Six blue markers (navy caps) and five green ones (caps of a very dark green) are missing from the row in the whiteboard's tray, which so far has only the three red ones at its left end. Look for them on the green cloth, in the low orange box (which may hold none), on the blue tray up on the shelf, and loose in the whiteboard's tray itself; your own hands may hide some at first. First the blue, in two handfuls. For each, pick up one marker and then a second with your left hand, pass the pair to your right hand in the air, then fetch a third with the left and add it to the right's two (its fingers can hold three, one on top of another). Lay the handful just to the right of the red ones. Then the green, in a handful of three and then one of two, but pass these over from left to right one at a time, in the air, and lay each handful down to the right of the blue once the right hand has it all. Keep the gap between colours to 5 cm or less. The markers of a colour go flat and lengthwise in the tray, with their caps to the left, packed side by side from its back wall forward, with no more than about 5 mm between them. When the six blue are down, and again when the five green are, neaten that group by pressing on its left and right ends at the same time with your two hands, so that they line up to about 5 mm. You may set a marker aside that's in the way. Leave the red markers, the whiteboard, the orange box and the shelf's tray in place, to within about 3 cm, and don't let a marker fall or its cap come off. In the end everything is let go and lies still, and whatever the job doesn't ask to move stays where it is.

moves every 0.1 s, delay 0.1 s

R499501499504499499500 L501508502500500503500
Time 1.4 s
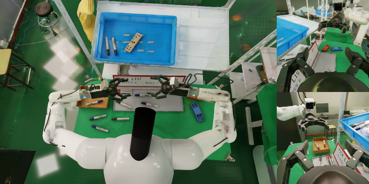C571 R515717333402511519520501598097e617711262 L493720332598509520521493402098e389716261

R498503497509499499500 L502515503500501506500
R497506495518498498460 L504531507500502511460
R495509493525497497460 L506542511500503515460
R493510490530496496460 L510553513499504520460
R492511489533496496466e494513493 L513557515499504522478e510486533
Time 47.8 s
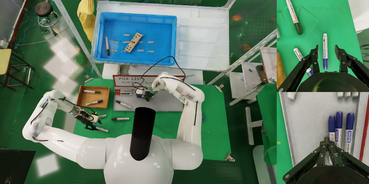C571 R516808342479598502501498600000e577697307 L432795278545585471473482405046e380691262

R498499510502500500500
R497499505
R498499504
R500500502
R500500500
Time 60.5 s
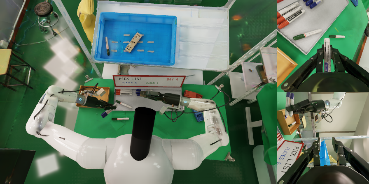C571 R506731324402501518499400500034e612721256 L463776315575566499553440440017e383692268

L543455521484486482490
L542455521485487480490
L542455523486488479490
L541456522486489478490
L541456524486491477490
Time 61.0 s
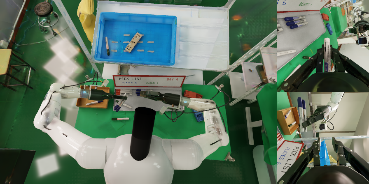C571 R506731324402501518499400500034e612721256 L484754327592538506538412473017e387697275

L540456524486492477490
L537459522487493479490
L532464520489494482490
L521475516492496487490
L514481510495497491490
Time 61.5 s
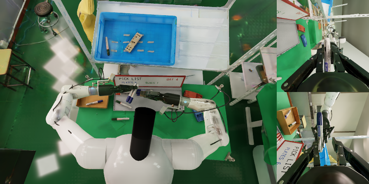C571 R506731324402501518499400500034e612721256 L502735338599506513506400498017e394708279

L507490505498499496490
L502496502
L500498501
L500497500
L500497500
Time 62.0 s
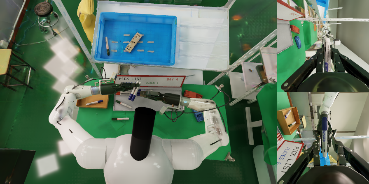C571 R506731324402501518499400500034e612721256 L504732340599501515501400501017e396710280

L500497500
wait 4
L504499498
L509498496
L516500494
L520501493
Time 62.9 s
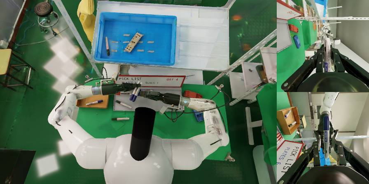C571 R506731324402501518499400500034e612721256 L508730338599501514501400500017e395710279

L522501491
L522502492
L519502493
L516502494
L510503496
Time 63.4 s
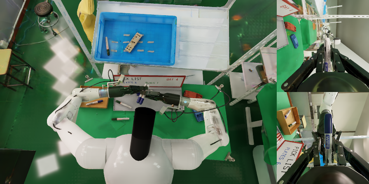C571 R506731324402501518499400500034e612721256 L518730334599500514500400501017e394711277

L505503498
R500500500500500500467 L502503500
R500500500500500500467 L501503500
R500501500500500500478 L500503500
R500501500500500500485
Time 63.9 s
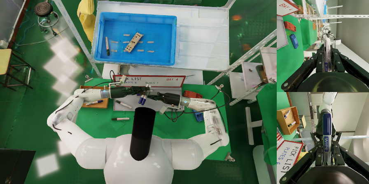C571 R506730324402500518500400500017e612721256 L520730334599501515501400501017e394711276

R500501500500500500485e503496501
R501501500500500500485e503496501
hold
hold
hold
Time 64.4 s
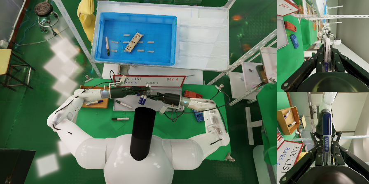C571 R506730324402500518500400500017e613720256 L520731334599501515501400501017e394711276

hold
L500500500499500500531
L500500500499500500531
L500500500500500500526
L500501500500500501509
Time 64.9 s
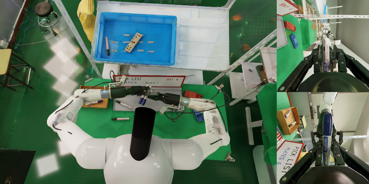C571 R506731324402500518500400500017e613720256 L520730334599501515500400501042e394711276

hold
hold
hold
hold
L496500501
L493500503
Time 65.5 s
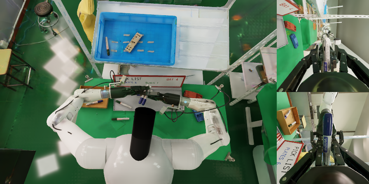C571 R506731324402500518500400500017e613720257 L520731334599501515501400502046e394710276

L485500506
L478499509
R500493498500497500490 L470500512
R500486496500494500490 L465500513501500501500
R500477493501491500490 L463507507505503507500
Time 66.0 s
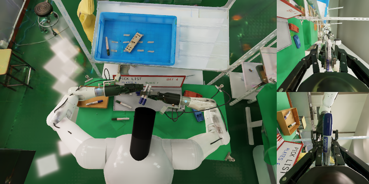C571 R507729324401500516500400500017e613719259 L509732338599502515502400502046e394708278

R499472491500489500490 L462515502508505513500
R499475492500490500490 L459527496511508521500
R499483494501493500490 L456536491514510526500
R499493496500496500490e501489511 L451539490516512529500
R499498498e504491504 L449542490515513530500
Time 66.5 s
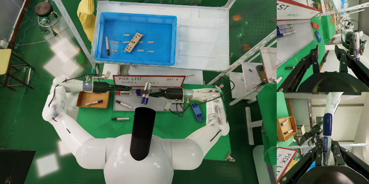C571 R507718321400500501500400499017e611714270 L488745337594533506534408481046e394696285

L449541492514515529500
L448540491513518529500
L448538493511519528500
L447537494509520527500
L446536495507522526500
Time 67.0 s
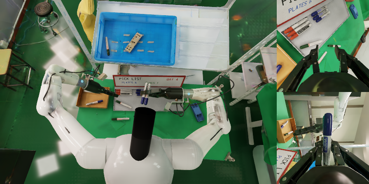C571 R507718320400500500500400500017e612711271 L461766333565576495563442448046e396681291

Re504493500 L445534496505523526500e524478522
Re504492500 L444533497503524525500e530482524
L444531499502525524500
L443531500500524524500
L443530501499525523500
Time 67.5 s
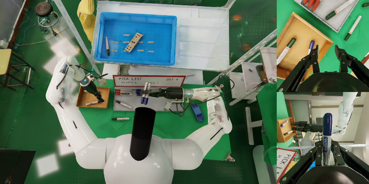C571 R507717321400500501500400499017e613710272 L432784330521596482552473419046e409674301

L448529501497523521500
L453526501497520518500
L467518501498515513500
L478512500498510509500
Re504494500 L491506500499505504500e510501504
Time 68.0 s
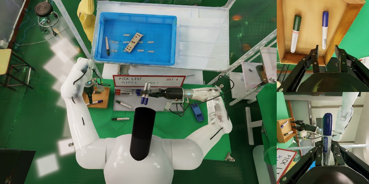C571 R506718321400500500500400500017e613710272 L408796330483596478529483406046e420678308

Re503494500 L498503500
hold
L502500501
hold
hold
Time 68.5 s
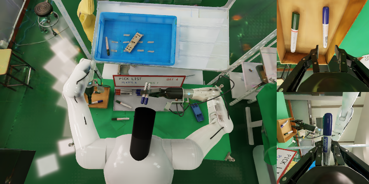C571 R507718321400500501500400499017e613708272 L407797330480595478526483405046e422678309

hold
hold
hold
hold
L499503500500500500484
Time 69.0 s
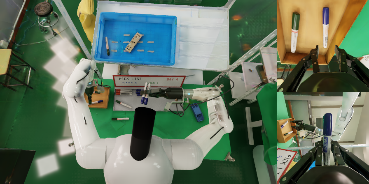C571 R507718321400500500500400500017e614708272 L407797330480595478526483405046e422678309

L497505499500500500484
L497506498499500500489
L497507497
L498507497
L499506497
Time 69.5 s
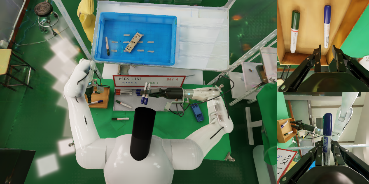C571 R507718321400500500500400500017e614708272 L405799330480595477527483405032e422680309

L498506498
L497507497
L497507497
L496507497500501500500
L496507497e499499500
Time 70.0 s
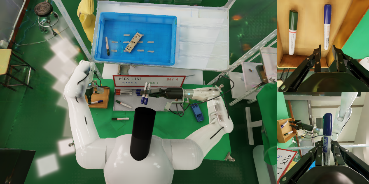C571 R507718321400500500500400500017e614708272 L405802330481595478526483405032e422681308

L496506497e501499501
L499506500
L502507500
L501505498
L501505498
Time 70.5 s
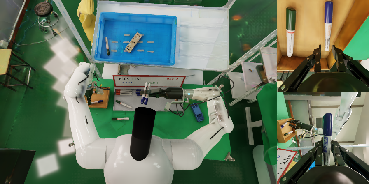C571 R507718321400500500500400500017e614708272 L403805329480596478526483405032e421682308

L500507498
L501506498
L501506498
L501507498
L501506498
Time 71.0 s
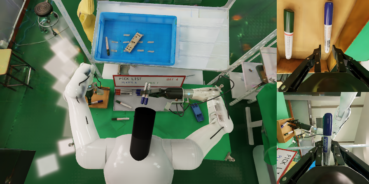C571 R507718321400500500500400500017e614708272 L404807329480596478526483405032e421683308

L501506498
L501507498
L500505498
L500504498
L500504499
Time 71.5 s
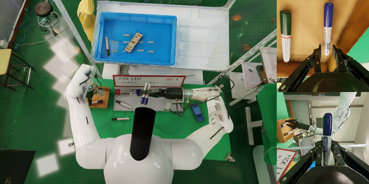C571 R507718321400500500500400500017e614708272 L404810328481596478526483405032e422685308

L500505498
L501505498
L501506498
L500500500
hold
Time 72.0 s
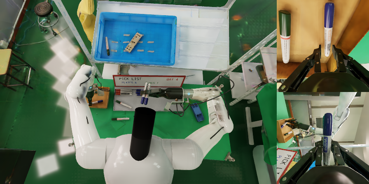C571 R507718321400500500500400500017e614708272 L404811328480595478526483405032e422685308

hold
hold
L501501499500500500469
L500501499500500500469
L500501500500500500480
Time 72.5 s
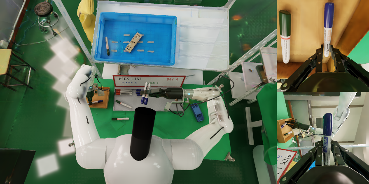C571 R507718321400500500500400500017e614708272 L404811328480595478526483405019e422686308

L499500500500500500485
L500500499500500500485
L500500499500500500485
L500500500
hold
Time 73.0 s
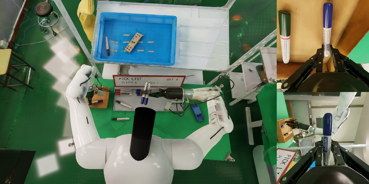C571 R507718321400500500500400500017e614708272 L404811328480595478526483405017e422685308

hold
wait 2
L500495501
L500489502
L501477505500501499490
L502468507501502497490
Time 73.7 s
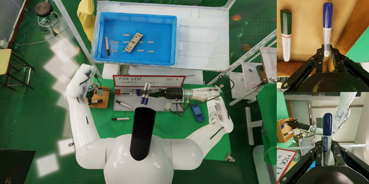C571 R507718321400500500500400500017e614708272 L404808328480595478526483405017e421683308

L512462510502505491490
L520460511503509485490
L532460512506514478490
L540461512509517473490
L544461509512518471490
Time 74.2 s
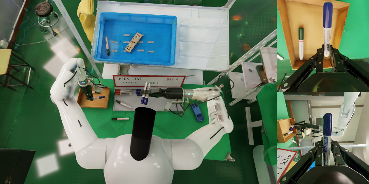C571 R507718321400500500500400500017e614708272 L415789333502599485502485401017e410672302

L545461507513518472490
L546461504515517472490
L547461504516517472490
L547460502518517473490e474508470
L549460501519516474490e479512473
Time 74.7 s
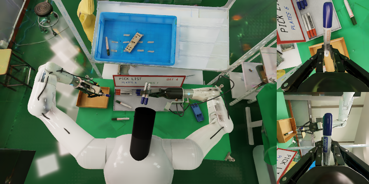C571 R507718321400500500500400500017e614708272 L442767336553585502465524410017e391672285

L549459500521515475490
L550459499521514476490
L550459498521513477490
L550458498522513477490
L550458497523512478490
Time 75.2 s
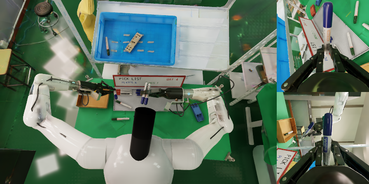C571 R507718321400500500500400500017e614708272 L465748335582556511462568437017e385681276

L550458495523511478490
L550459495523510479490
L551460494523510479490
L548463493522509481490
L543467493519508483490
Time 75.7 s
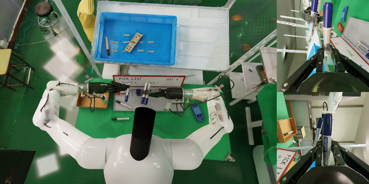C571 R507718321400500500500400500017e614708272 L493725332599513508488598484017e388695277

L530475495514505488490
L521483496509503492490
L510492498504501496490
L504497500
hold
